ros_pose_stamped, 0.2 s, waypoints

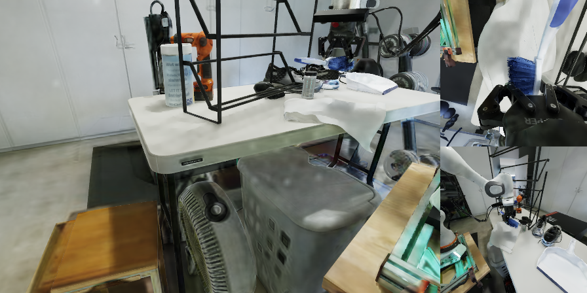R 236 439 137, 7 1 -100, -10 100 0, 62. Camera -636 51 253, 59 68 -43, 75 -66 -1
pose: {position: {x: 0.2361, y: 0.4386, z: 0.1375}, orientation: {x: -0.050, y: 0.998, z: 0.002, w: 0.033}}
gripper: {position: 0.0618}

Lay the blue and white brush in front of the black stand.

pose: {position: {x: 0.1796, y: 0.4350, z: 0.1275}, orientation: {x: -0.059, y: 0.997, z: 0.016, w: 0.035}}
gripper: {position: 0.0220}
